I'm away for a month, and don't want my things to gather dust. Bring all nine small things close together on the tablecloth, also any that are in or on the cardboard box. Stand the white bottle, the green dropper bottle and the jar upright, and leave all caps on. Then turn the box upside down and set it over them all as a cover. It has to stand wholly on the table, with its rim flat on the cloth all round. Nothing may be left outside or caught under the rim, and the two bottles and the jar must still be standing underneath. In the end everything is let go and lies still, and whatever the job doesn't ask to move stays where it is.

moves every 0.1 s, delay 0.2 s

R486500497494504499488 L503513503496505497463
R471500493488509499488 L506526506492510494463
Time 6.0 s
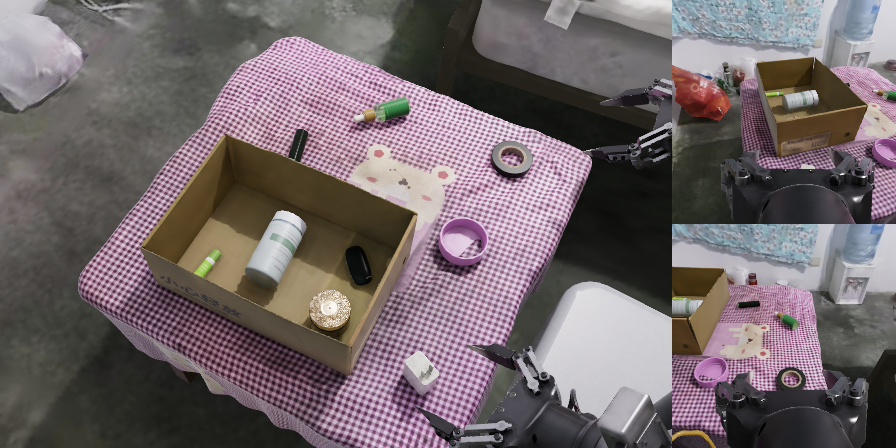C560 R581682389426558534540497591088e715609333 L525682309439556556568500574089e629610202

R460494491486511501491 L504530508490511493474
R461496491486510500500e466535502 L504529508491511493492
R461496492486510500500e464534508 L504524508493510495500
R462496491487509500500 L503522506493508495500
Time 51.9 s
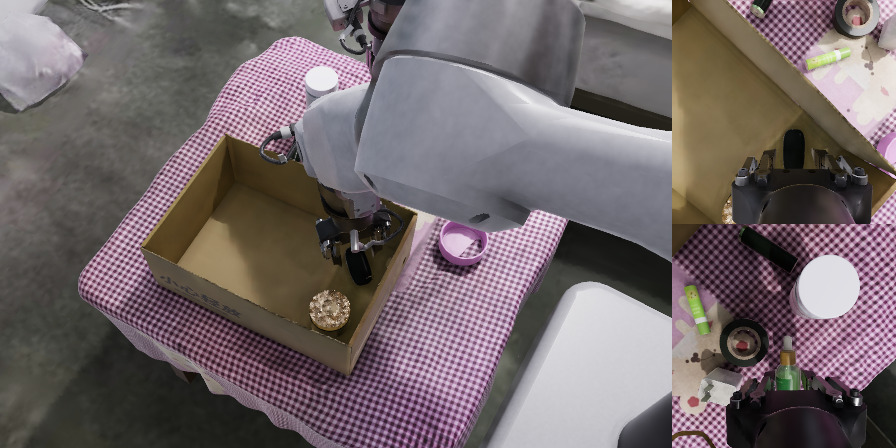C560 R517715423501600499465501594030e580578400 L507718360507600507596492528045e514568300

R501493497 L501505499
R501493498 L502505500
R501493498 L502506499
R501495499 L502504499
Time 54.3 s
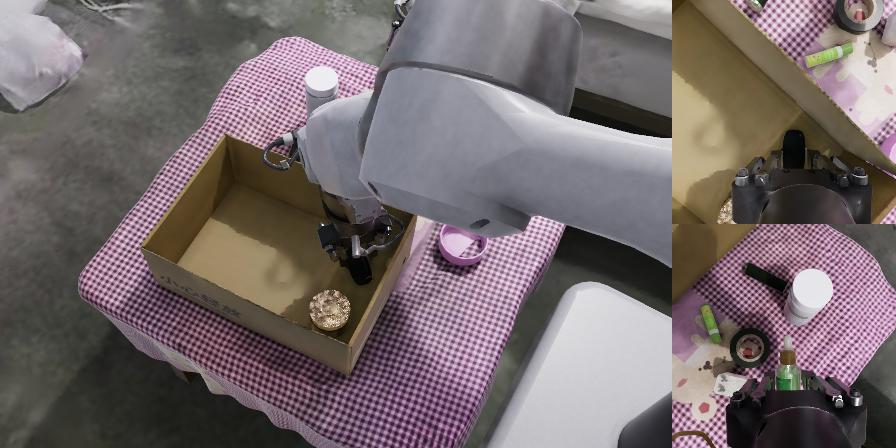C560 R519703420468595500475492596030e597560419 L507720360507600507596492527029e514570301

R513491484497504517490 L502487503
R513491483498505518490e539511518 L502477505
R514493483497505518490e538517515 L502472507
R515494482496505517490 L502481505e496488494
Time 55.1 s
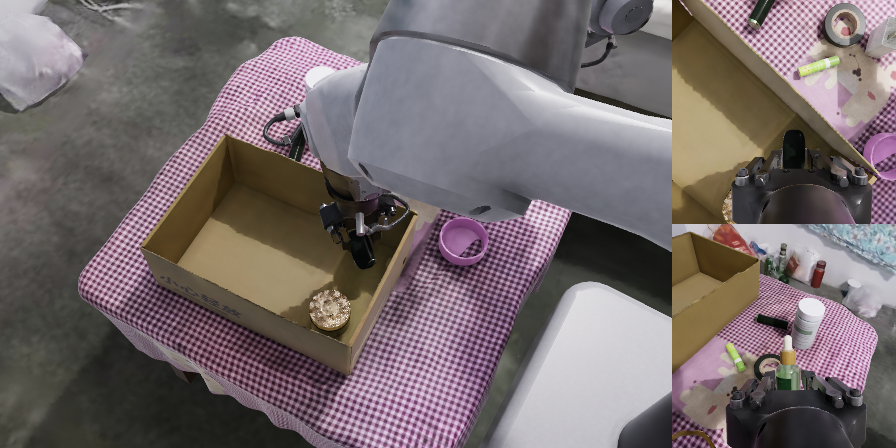C560 R526694411423564504495488599030e623569431 L508712362506600507596492527029e513564299

R515502487497505517490e526542497
R514507490498506518490
R512510492498506518490
R509515491498505517490e547565478
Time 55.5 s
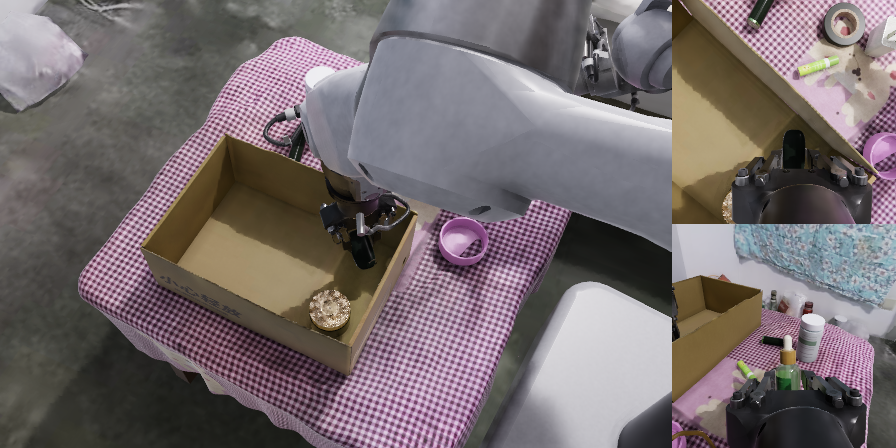C560 R531693405409541508505491599030e633585428 L508712362507600507596492527029e513564299

R508517498499506517490
R510521508499508517490
R509521511499508516490e579584413
R509517513499507511490e559564421
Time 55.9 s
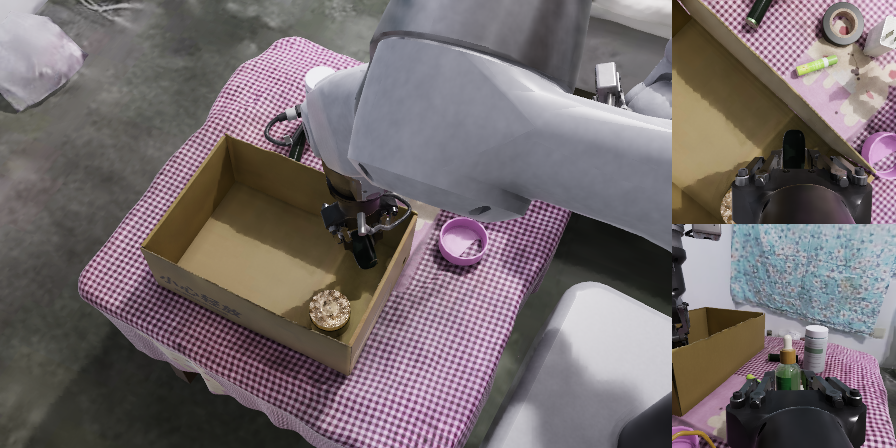C560 R532697399402518511510496599030e649610415 L509712362507600507596492527029e513564299

R515521518500507505490e540543438
R518524519500506500490e522524460
R509515511500503499490
R500506503
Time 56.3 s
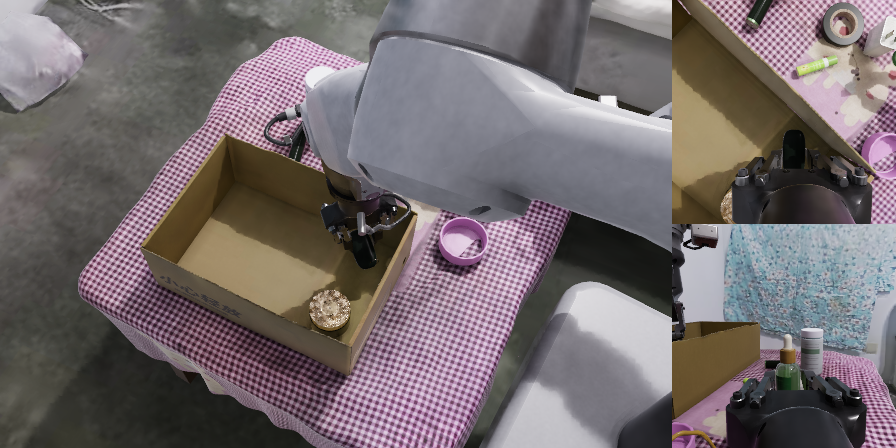C560 R535704402402509516516499599030e664628395 L509711362507600507596492527029e513564299

R499505500
R500506500
R501506501e502509483
R501504501e503507485
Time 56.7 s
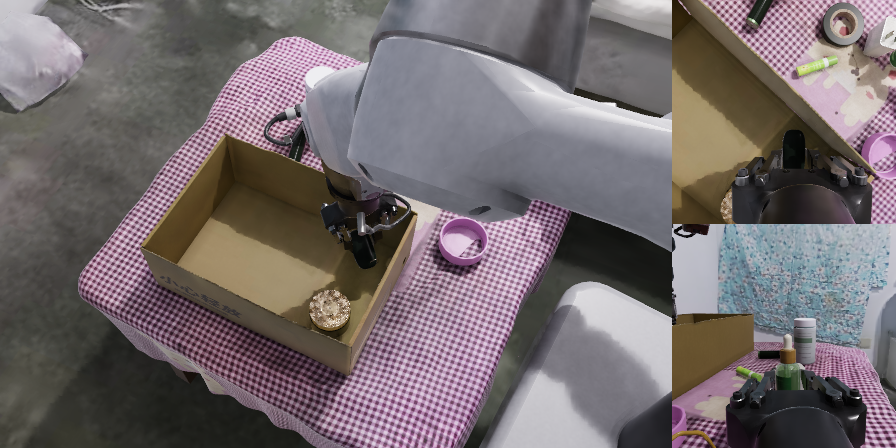C560 R534706402402509517517498599030e665632390 L509711362507600507596492527029e513564299

R501502502
R501501502
hold
hold
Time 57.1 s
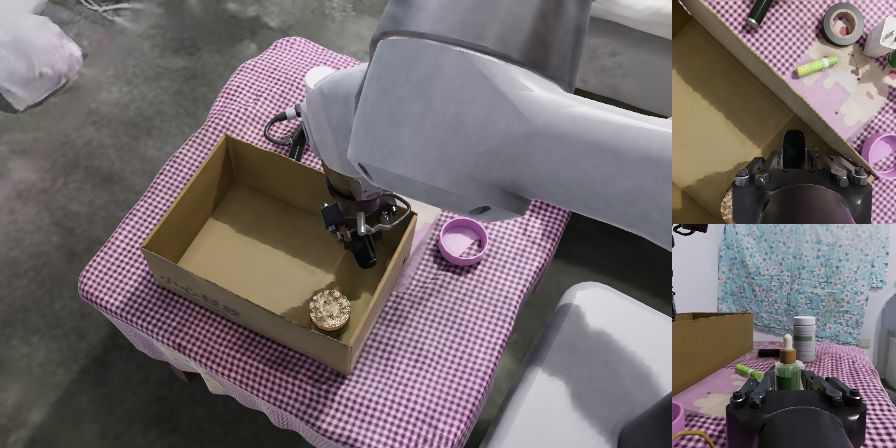C560 R534707402402508517517499599030e666633386 L509711362507600507596492527029e513563299

R501501500500500500514 L500485500501497500490
R501501500500500500513 L500470500502495500490
R500500499500500500511 L499462502503495501490
R499498499e504504489 L501477502502498501490
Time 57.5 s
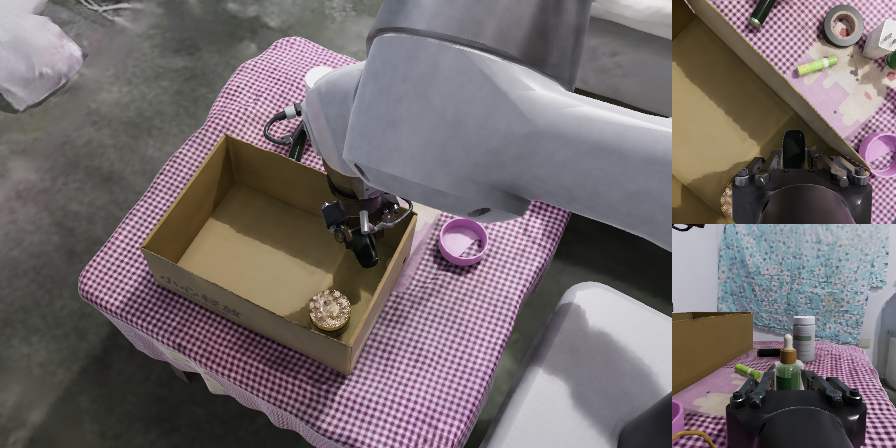C560 R535708403402509517517498599040e666634385 L508706361506599508595491531029e512560297

R499498499e505505487 L502477502502498500490
L502470502502496500490
R498498500 L500462505503495501490
R498498499 L502476504502497500490
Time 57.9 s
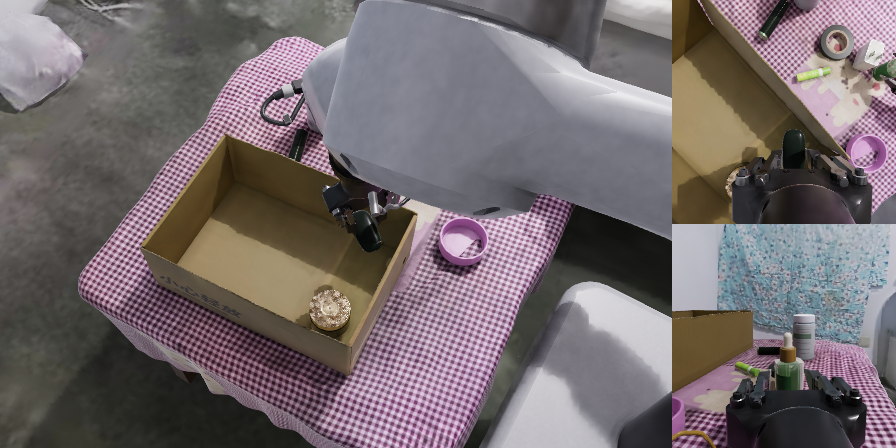C560 R535708403402509517517498599042e668634383 L508694362505599511593491536029e510551292

R515485496e526495494 L511482517502496500490
R531472493500500499500e549485496 L520479529503493501490
R527474491498501495500 L524488537504495501490
R510476489497501492500 L521504532503496501490
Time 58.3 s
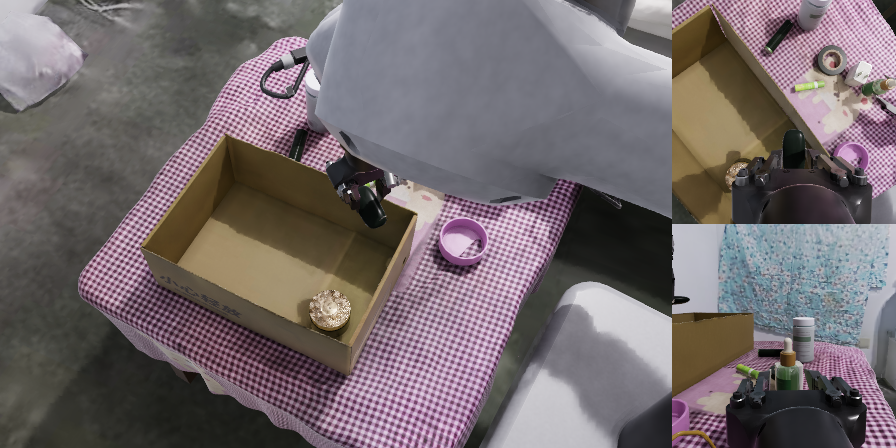C560 R542704402402511517517498598042e674632382 L512684368503599514589491544029e510546292

R503475486497501492500 L520514529502495500490
R502482491498500496500e517490501 L513510518501497500490e498525503
R500490485498500496500e511495496 L511510519501497500490e497530499
R501499480498502491500 L515515525502495499490
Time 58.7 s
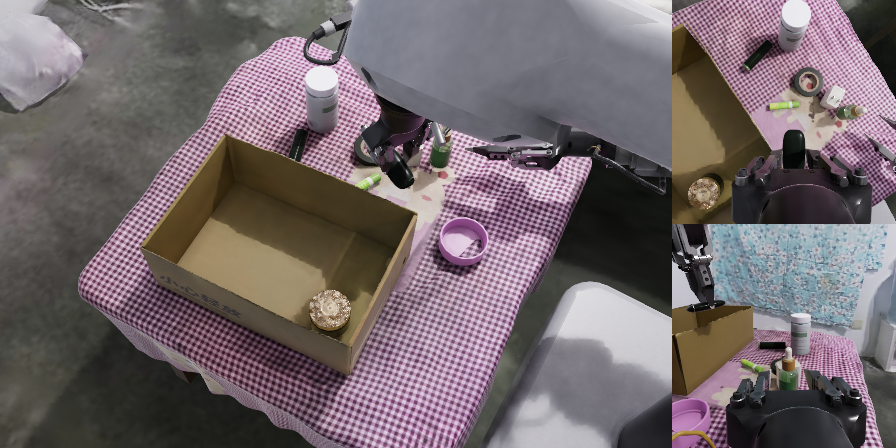C560 R546698398404523518518499598042e688625384 L519686379501599517587491548029e513549298

R501497474497501490500 L522517530503495500490
R499494482498500495500 L513511518502497500490e502528503
R500496483498500495500 L510517513502496500490e500536497
R503502479497501491500 L509527516502494500490
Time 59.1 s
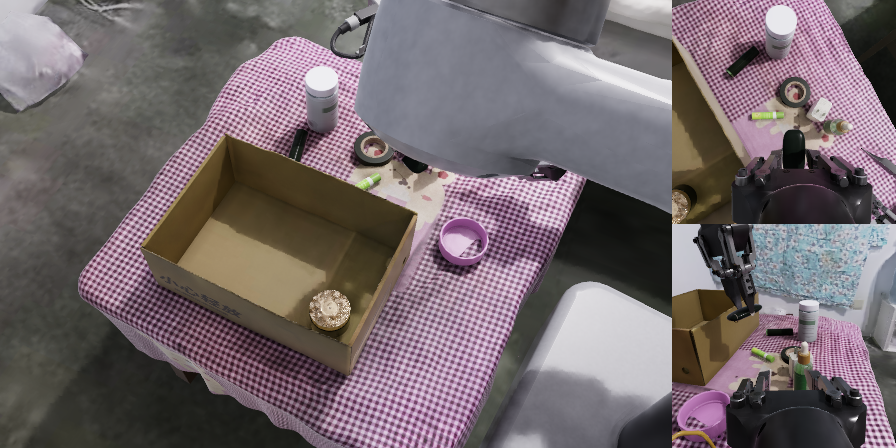C560 R546699391408535520521500598042e691624383 L525691388500598520585490552029e514560301

R502500473497501491500 L516532518502495499490
R502500470496501489500 L510533514502495500490e510543503
R502501466495502487500 L504537507502494501490e509547496
R499497475497501492500 L505528502502495499490
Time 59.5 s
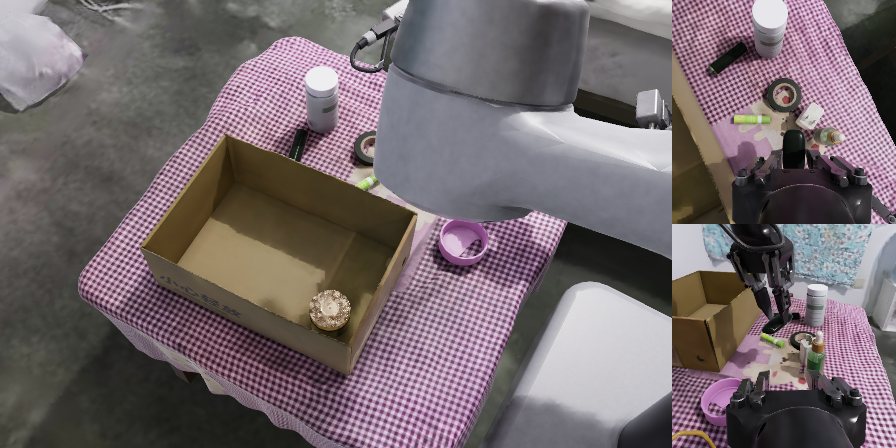C560 R549702383417551520523500597042e692624381 L528701395497597523581489558029e516573303

R499497475497501493500 L502522501501497500490
R502502477497502490500 L499518503501497500490
R498498475497501492500 L501519500501498500490e506524494
R498497482498500494500 L499516499e505523492
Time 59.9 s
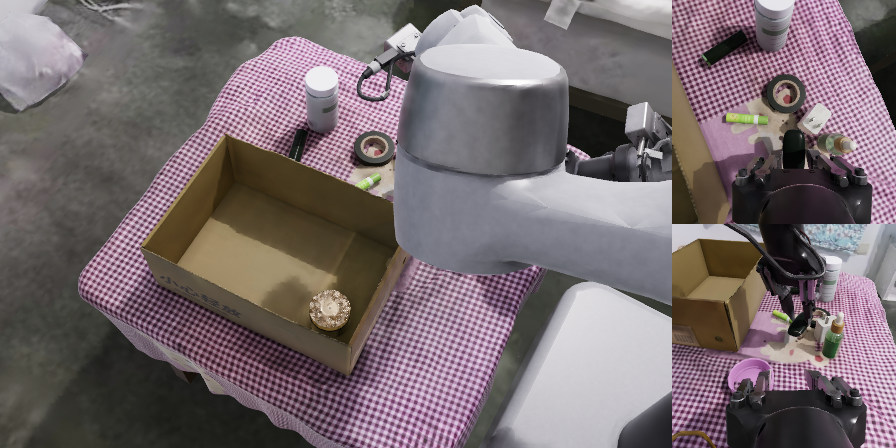C560 R550704373426565520526500597042e691626378 L529711396497597524577487563029e519584302

R499498485498500495500 L502514498
R498498487498501496500 L501510500
R498498489499501496500 L501508500
R497497493 L501506500
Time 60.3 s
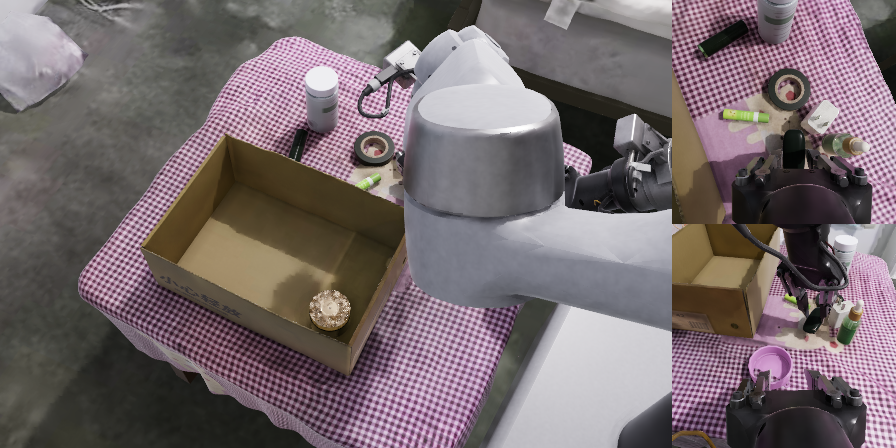C560 R551705367433572519527500596042e689629374 L528716395496597525576487563029e520590300

R497497494499500499500 L500506499e503511496
R499498493499500498500e493501507 L501507499e504513496
R498498492499500498500e491502508 L502508499
R498498493499500498500 L500508499
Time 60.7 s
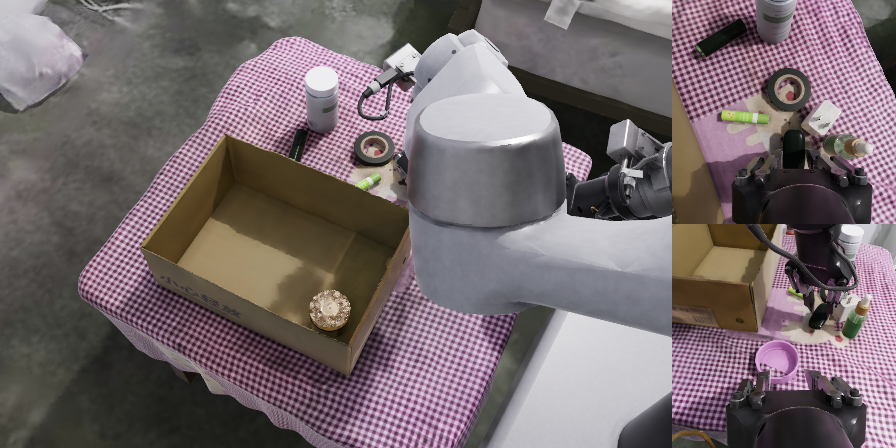C560 R551706364437575518528500596042e687631372 L529717396496597525577487563029e521592300

R498498494 L500506500
R497496496 L502504500
R498497498e495500508 L501502499
R498497498e495499508 L501502499
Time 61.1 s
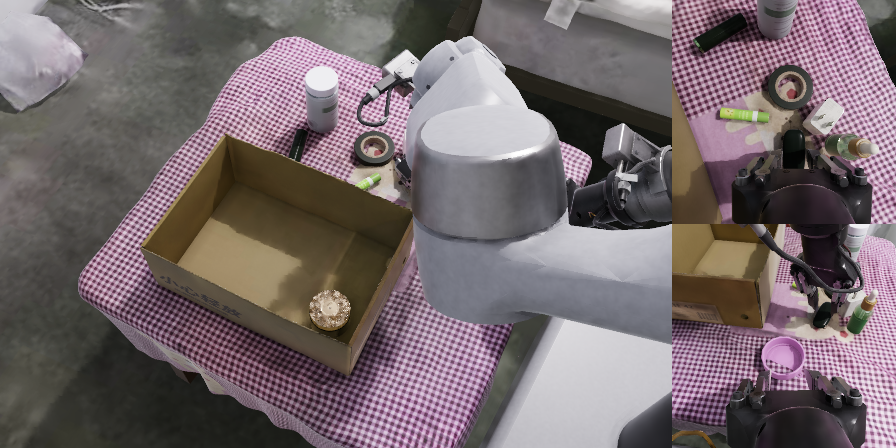C560 R551706363439577518528500596042e685631374 L528719396496597525576487563029e522594300

R497497500 L501502499
R498497500 L501502499
R498498500 L501502499
R498498500 L501502499
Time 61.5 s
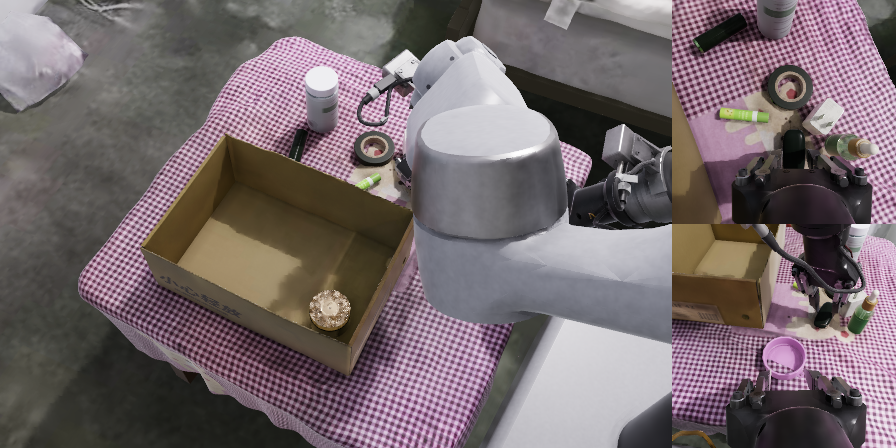C560 R551706362439577518528500596042e684631375 L529719395496597525576487563029e522594300

R498497500 L501502499
R498498499 L501502499
R498498499
R498498500
R498498500
R498498500
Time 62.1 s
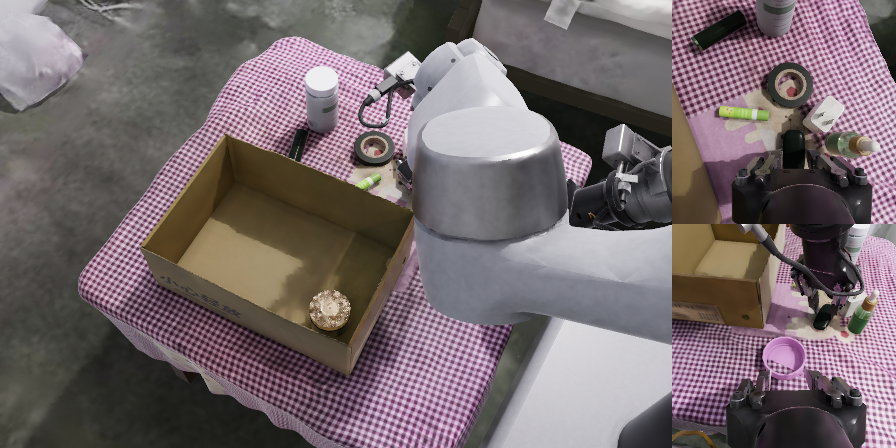C560 R551706362439577518528500596042e684631375 L529719395496597525577487563029e522595300

R498498500
R492505501500500500540 L499500500500500500515
R486512502500500500540 L500500500500500500515
R485515503500500500533 L500500500500500500512
R487515504500500500515e482504510
R490512503500500500505e484502512 L500485499
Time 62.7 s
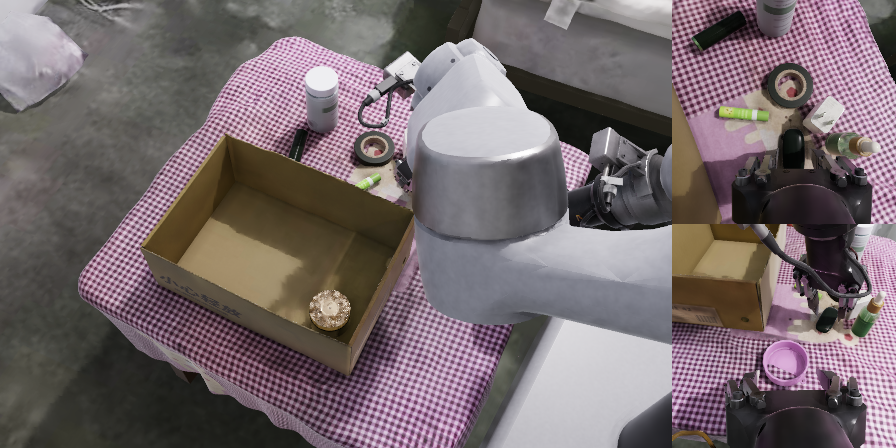C560 R547709363438577518528500596082e680633376 L529719395496597525576487563042e521594299

R493508504 L500470497499499500500
R495508502 L500459500e487490484
R496505500 L501472503e493497488
R496504500e492500508 L503474502499496500500
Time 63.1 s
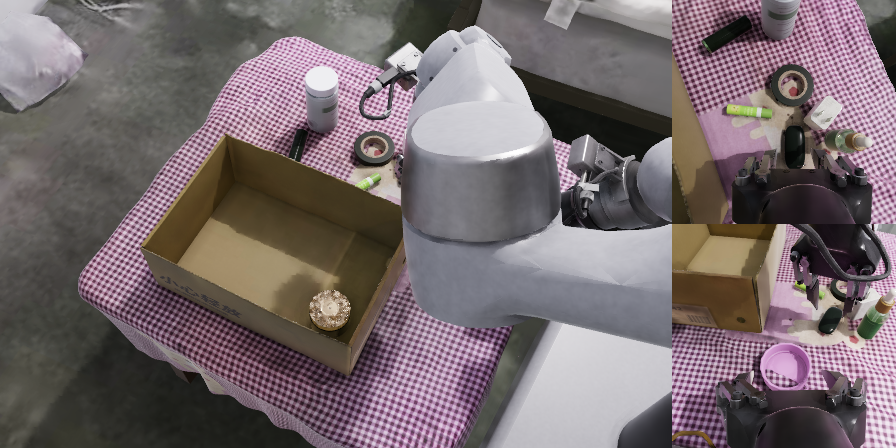C560 R544714365439577518528500596086e675634378 L528711394495597523576489564043e519591298

R495504500e490500510 L502468498496493501500
R495505503 L501458504498493502500
R497504501 L500472504499496501500
R497503500 L496477494498496501500e496497492
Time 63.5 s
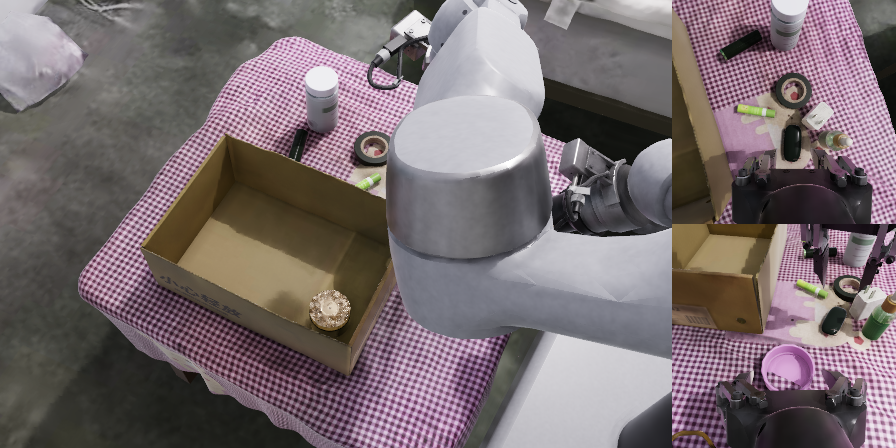C560 R542715365438577518528500596086e673634380 L528699393491598519570493571043e517589295

R496503499 L490475483496494501500e493498486
R495504500e491500507 L491471482497493500500
R496502499e492499509 L488481478497493501500
R499500502 L484491474497493502500
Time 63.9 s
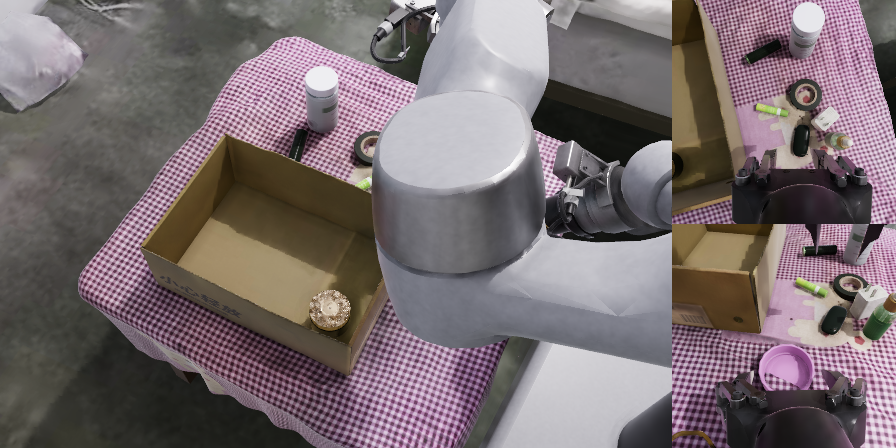C560 R541717365438577517528501596086e671634381 L525691387489599513565498576043e515586292

L483497469496493502500
L490497481497496501500e497504486
L489499480497496501500e498505486
Re496498507 L488501474497494501500
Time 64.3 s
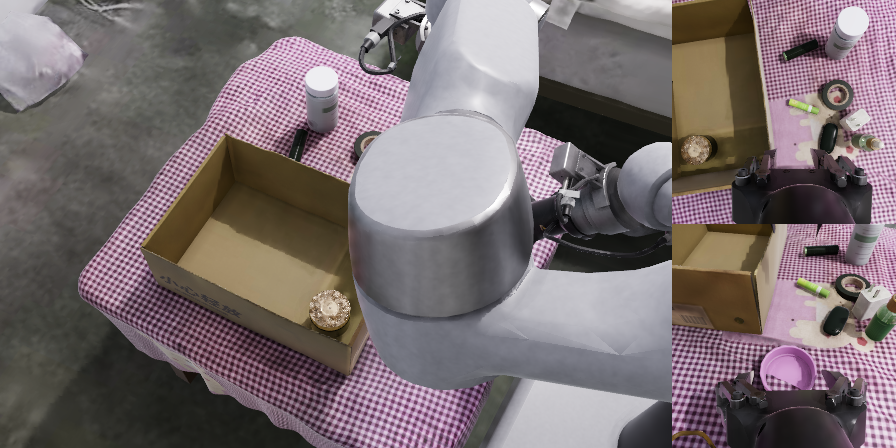C560 R541717365438577518528501596086e670634383 L518688376484599506557504582043e512584285

Re495498508 L483501468496492501500
L491500480498495500500
L490501479497495501500
L487502472496494501500
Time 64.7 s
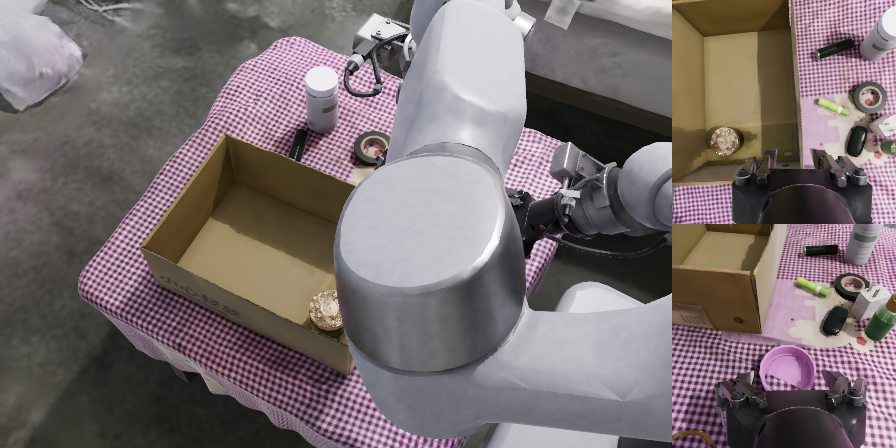C560 R541717365438577518528500596086e669633384 L512689366483598501550508586043e510585280

L484503467496493501500
L490502479497496501500
Re496498507 L492502480497496501500
Re495498507 L491503477497495501500
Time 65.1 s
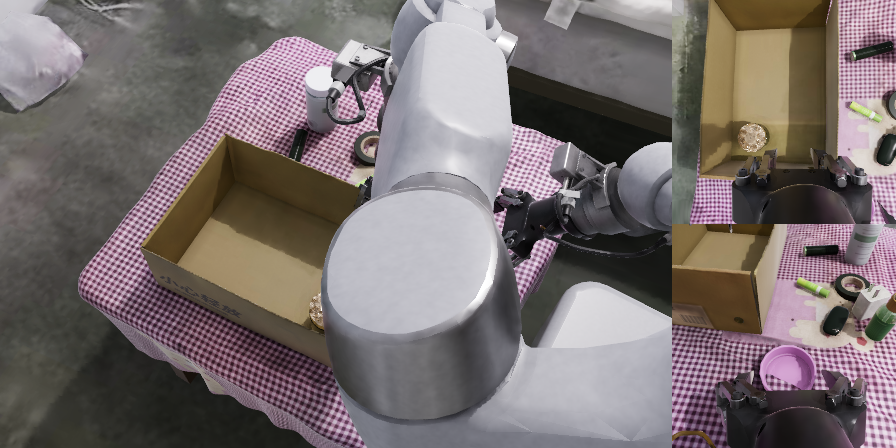C560 R541717365438577518528500596086e669633385 L506690356481598495543513589043e509584274

L489504475497495500500e497493490
L496502487498497500500e497492497
L493501491498498501500
L494503491498498501500
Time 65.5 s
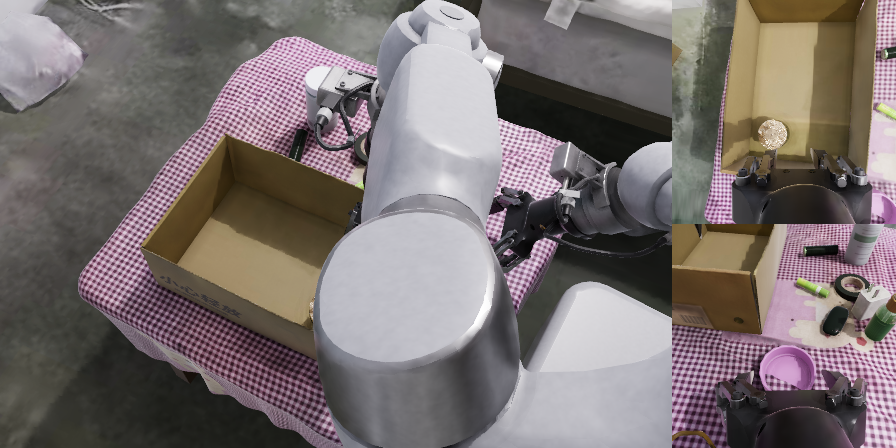C560 R541717365438577518528500596086e668633386 L503691348480597490537517591043e508583271

L493504488498497501500
L495503489
Re496498505 L496502492
Re496498506 L498503495499499500500
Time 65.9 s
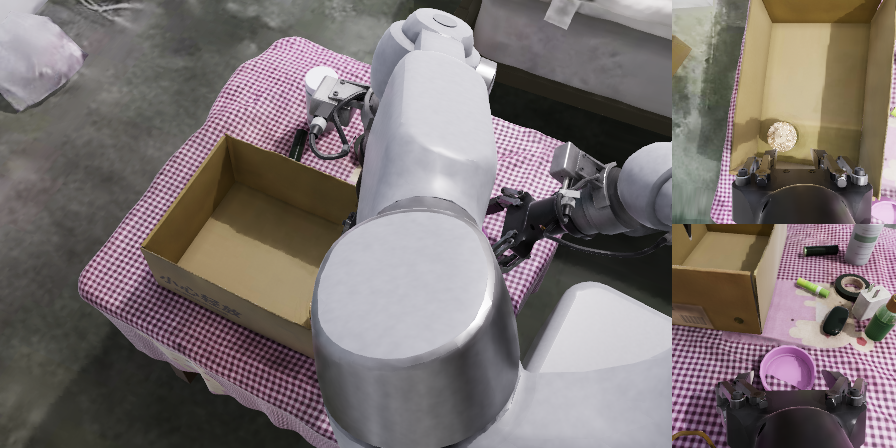C560 R541717365438577518528501596086e668632387 L500693344479597487534519592043e508583271

L499505497499498500500e499497504
L499507496e500497504
L497505496499499501500
L497503497
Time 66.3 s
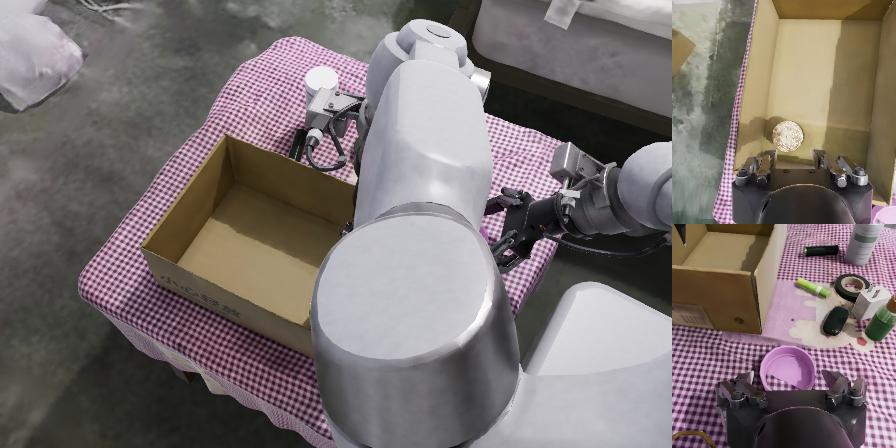C560 R541717365438577518528500596086e667632388 L500695343480597486532520592043e508583271

L498502499
hold
hold
hold
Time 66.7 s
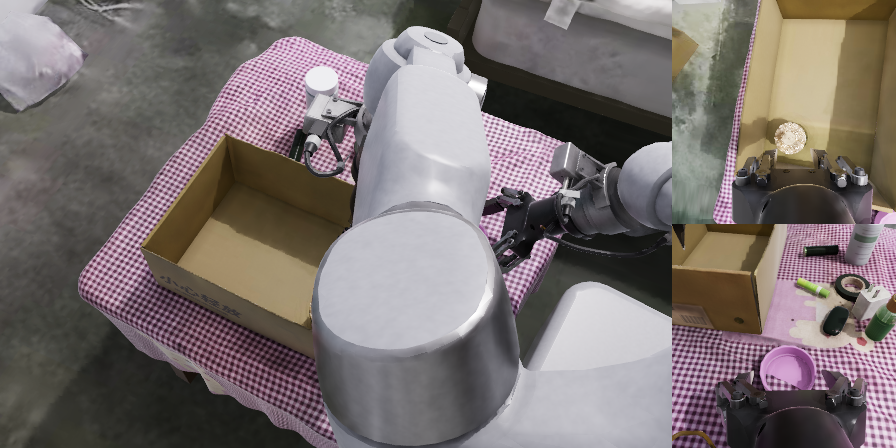C560 R541717365438577518528500596086e667632388 L499696342479597485531521593043e508583271

hold
R500500500500500500467 L497514499500499500528
R500500500500500500467 L494529497500499500528
R500500500500500500476 L496524495499500499519
R500500500500500500486 L496522494499500499505
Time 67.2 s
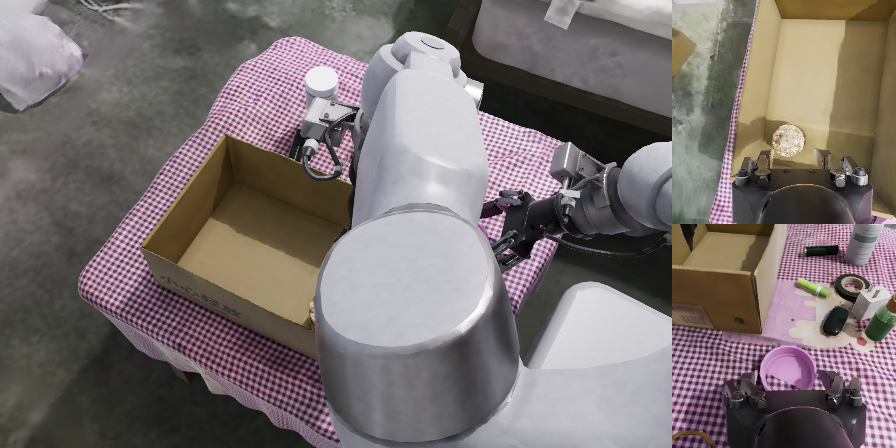C560 R541717365438577518528500596068e667632388 L498701343479597486531520593067e509585272

R500500500500500500486 L494526497
R500500500500500500486 L497519495
L497515495
L495517498
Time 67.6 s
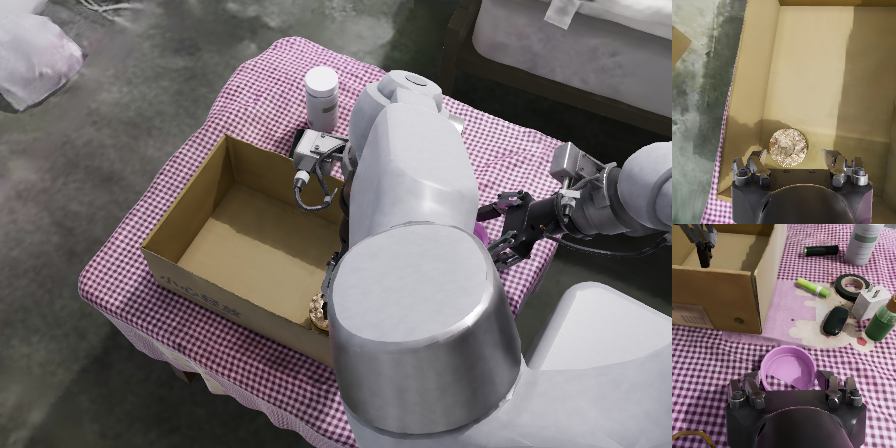C560 R541717365438577518528500596068e667632388 L497710340480597485531521593071e511589273

L498513496e505512499
R499494501e497497506 L499510497e504511499
R498488502e497496508 L498511500
R496490501 L498508499
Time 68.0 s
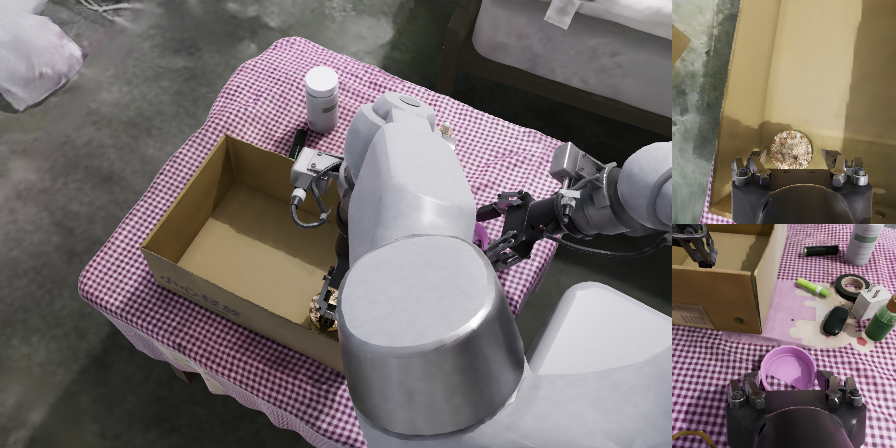C560 R541717365439577518528501596068e667632388 L495715340479597485531521593071e512592274

R497492499 L499503499
R498492500
R497490502
R498491503
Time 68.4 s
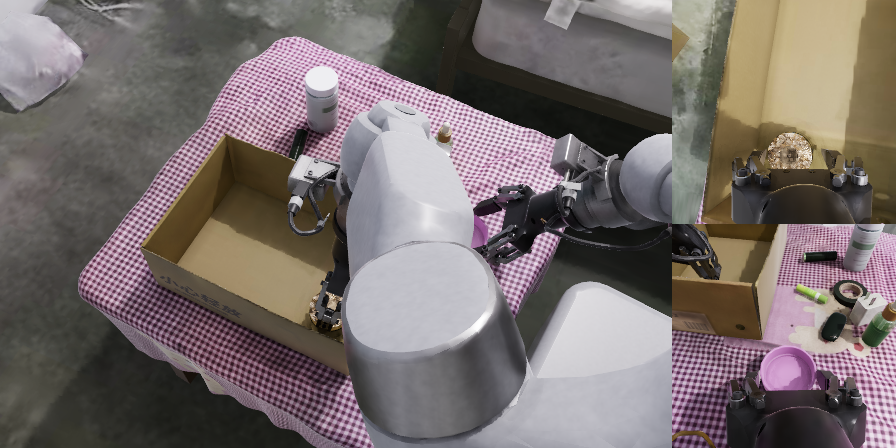C560 R540713365439577517528501596068e667631390 L495717340480597485531521593071e513594274

R498492502
R498492502e495497508
R498492502e495496509
R498494501
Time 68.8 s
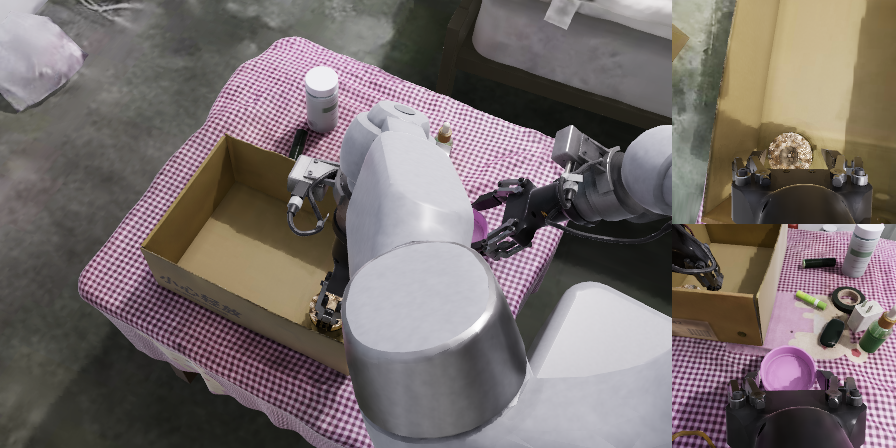C560 R539709366439577518528501596068e666630391 L495718340480597485531521593071e513594274

R499498499
hold
hold
R500486500 L500500500500500500468
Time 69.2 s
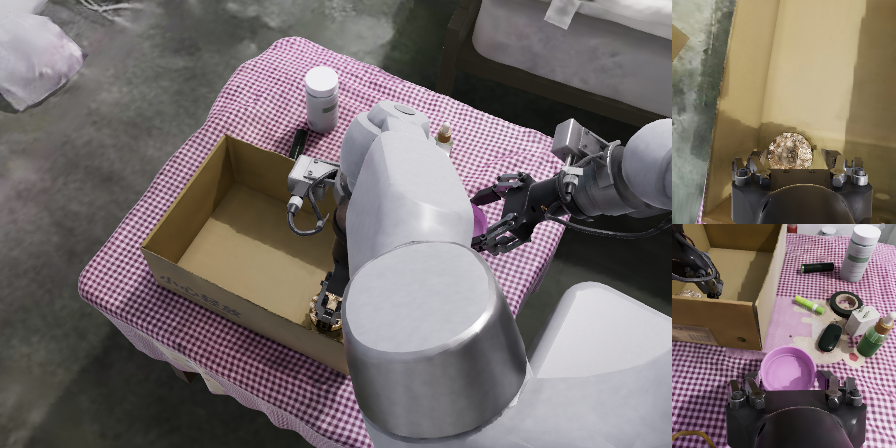C560 R539708366438577518528501596068e666629393 L495718340480597485531521593071e513594274

R500471500 L500500500500500500468
R497460500 L501500500500500500478
R497475499 L501500500500500500482
R491477503e491494512 L501500500500500500482
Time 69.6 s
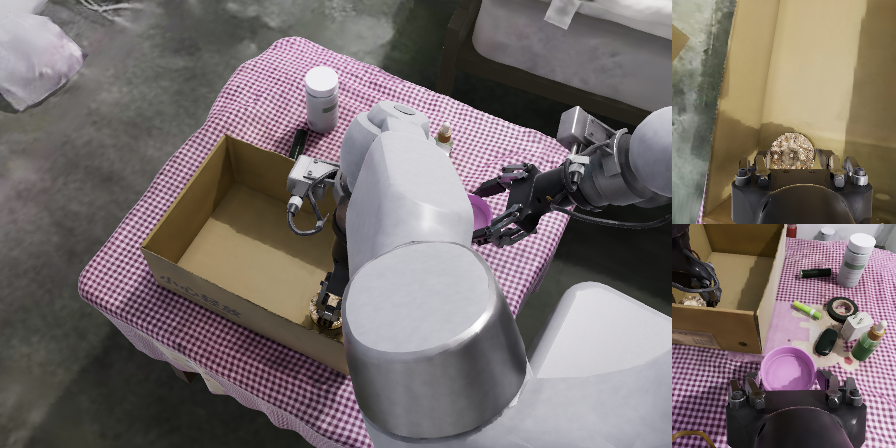C560 R540699366439577518528500596068e666628395 L494718340480597485531521593058e513594274

R488473508e485492517 L501500500500500500482
R484466510
R479483512
R472497519
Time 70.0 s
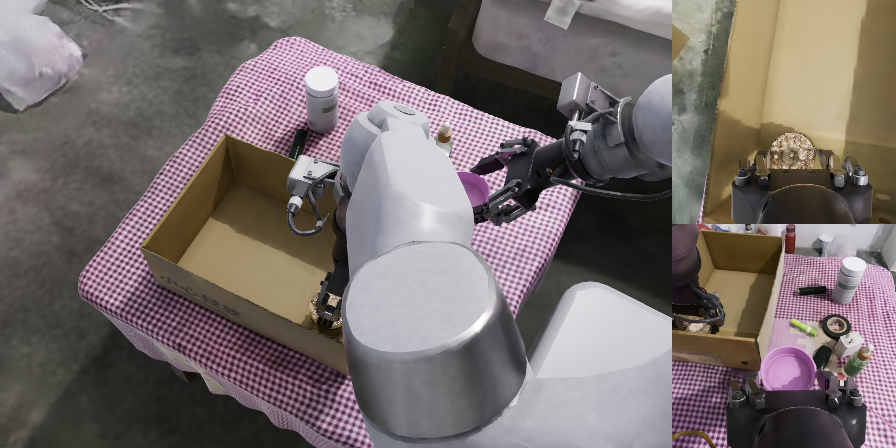C560 R536689368439577518528500596068e662626399 L494718340480597485531521593058e513594274

R469504522e471493515
R470508522e469491516 L500496501
R471511523 L501491502
R472514521 L500488503
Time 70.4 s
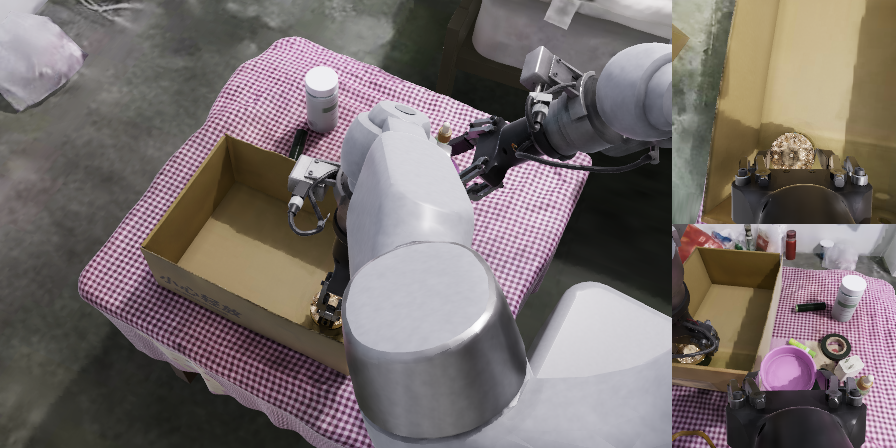C560 R524689376438577517528501596068e654625403 L495717340480597485531521593058e513594274

R483509512 L496491503
R483509513e480492509 L497487504
R476511515e474490510 L498482505
R470511523 L498477508
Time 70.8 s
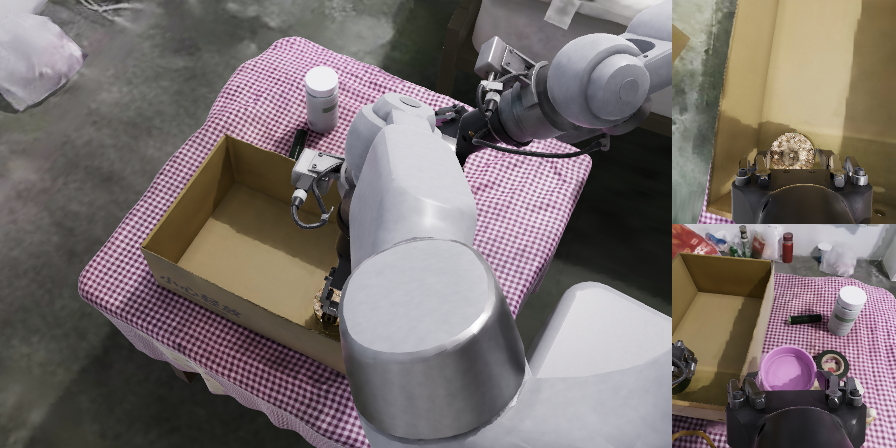C560 R516694381438577517528501596068e645623405 L496714339480597484531522592058e512592273

R483509513 L497485505
R484510513 L497493503
R477513514e476494502 L497497501
R473514520e472493502 L497497501
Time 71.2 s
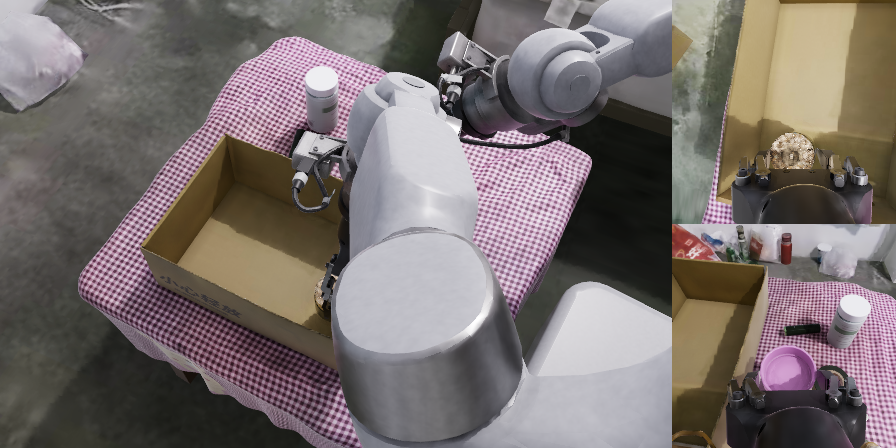C560 R507698388438577517528501596068e636621407 L496709341480597485532521592058e511590273

R476520520 L497497501
R481523516 L497497501
R489519511 L498498502
R493516508 L499499501
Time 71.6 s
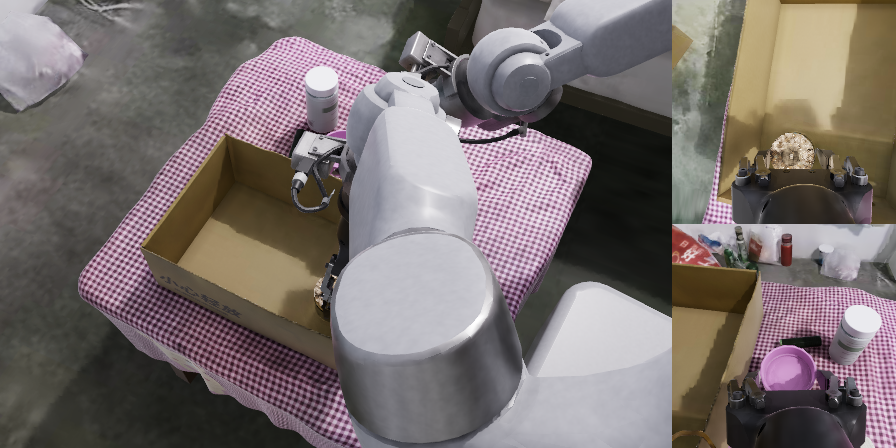C560 R497705394438577517528501596068e628620406 L496709341480597485531521593058e511590273

R493516504
R495516503
R497513503
R498510502e492498499
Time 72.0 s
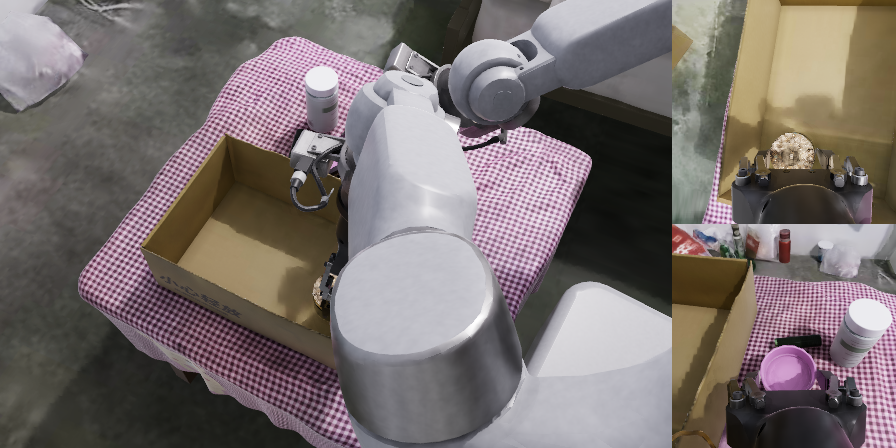C560 R494711397438577517528501596068e624620404 L496709341480597485531521593058e511590273

R498509500e493498499
R498507500
R499507499
R499508499
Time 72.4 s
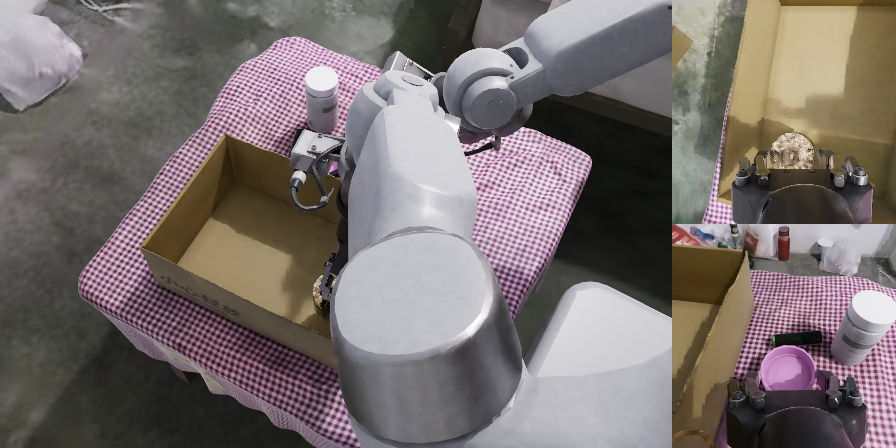C560 R493714398438577518528500596068e622620403 L496709341480597485531521593058e511590273

R499508498
R500506499
R501503498
R500502498
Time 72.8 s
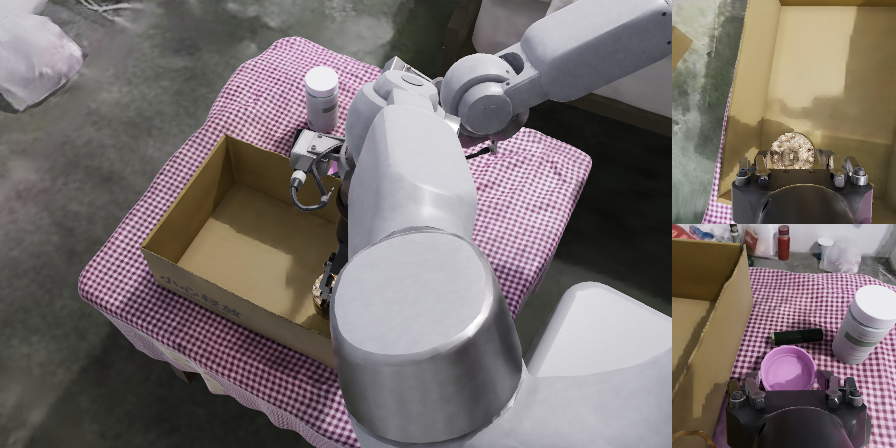C560 R493716398438577518528500596068e621621402 L496709341480597485531521593058e511590273

R500501498
R500501498
R500501498
R500501498
R500501498
R500501498
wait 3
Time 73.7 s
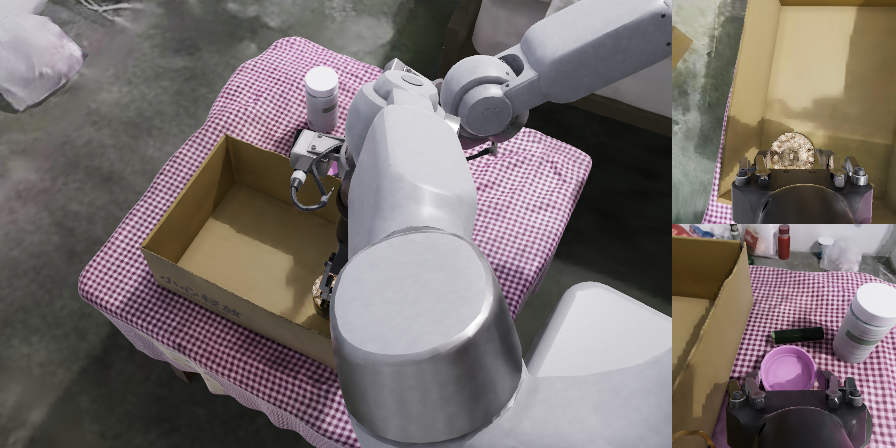C560 R493717398438577518528500596068e621621402 L496709341480597485531521593058e511590273

hold
R500500499500500500514 L501487503500508500490
R500500500500500500513 L502474505500516500490
R500500500500500500510 L504469512500520501490
L508473515500520500490
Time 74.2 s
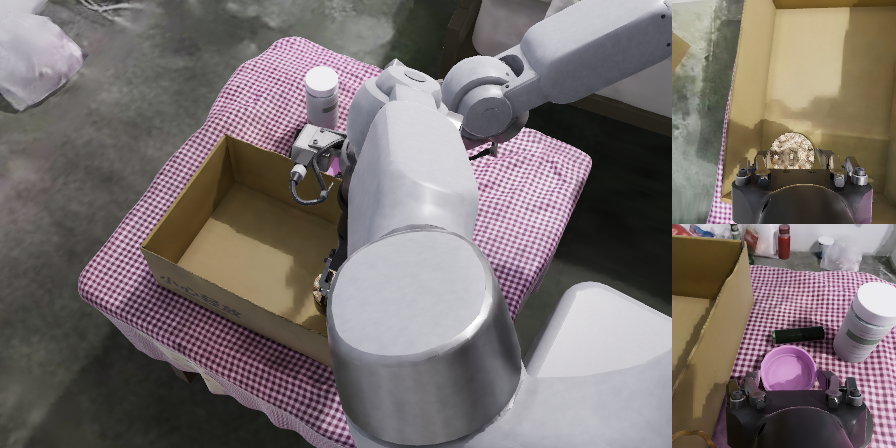C560 R493717397438577518528501596078e621621402 L496704343478597487541521589058e510587272

R507487501 L511480517500518500490
R514473501 L510485517500516500490
R514469502 L510489515500514500490
R514470504497502500500 L510489517500513500490e498481514
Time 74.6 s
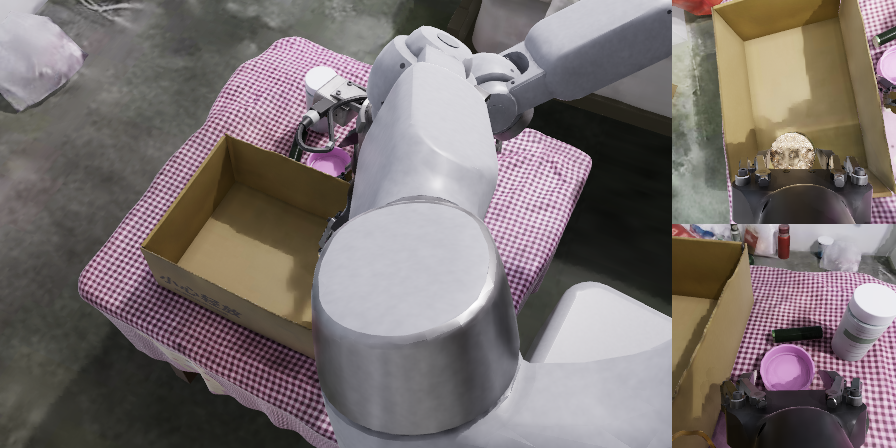C560 R496712398439577518529500596079e625619405 L499695350476597493562521576058e508580273

R518472510494504500500 L511490518500514500490e498479517
R516473514494505500500 L509490517499514501490
R517477516494505500500 L509493515499514501490
R517478519494505500500 L511493517500515500490
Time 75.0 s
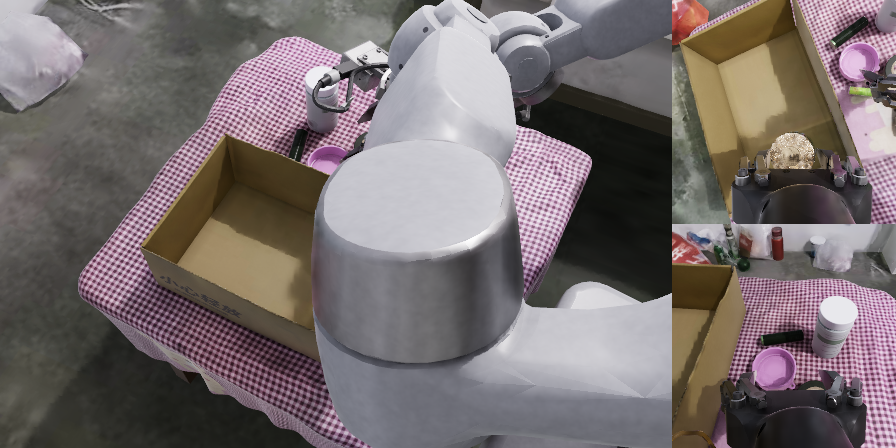C560 R503702402441579516534506594079e634615411 L503690357475597498575521563058e507574278

R518482523495505499500e518482517 L510492516500513500490e501482515
R517481522494505500500e517481517 L510491518499514500490e501478519
R517479524494505500500 L510490519499516501490
R514483522496504500500 L507493515500512501490
